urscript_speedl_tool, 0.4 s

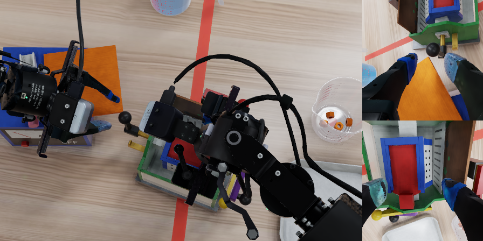R 27 802 240, -17 95 27, 38 -19 91, 63. L -101 784 285, 80 61 1, -32 43 -84, 33. Camera 913, 0 94 33, 100 0 0

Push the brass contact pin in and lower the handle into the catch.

speedl(in_tool([0.008, -0.005, 0.036, -0.14, -0.06, -0.07]), a=5) # right
rq_move(75) # right
speedl(in_tool([0.000, 0.000, 0.000, 0.00, 0.00, 0.00]), a=5) # left
rq_move(166) # left
